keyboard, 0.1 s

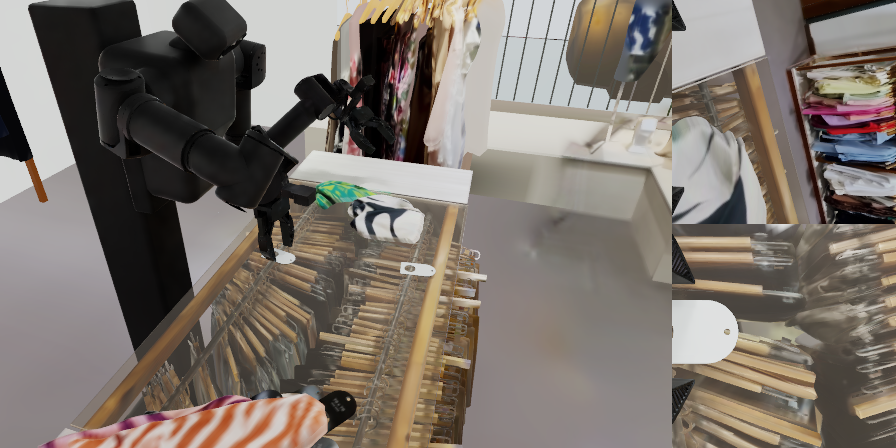R -147 743 1044, 8 100 -4, -48 0 -88, 69. L 158 612 1407, 62 56 -55, -65 -1 -76, 103. Camera 759, 0 53 85, 100 0 0

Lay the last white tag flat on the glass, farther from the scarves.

R> f2
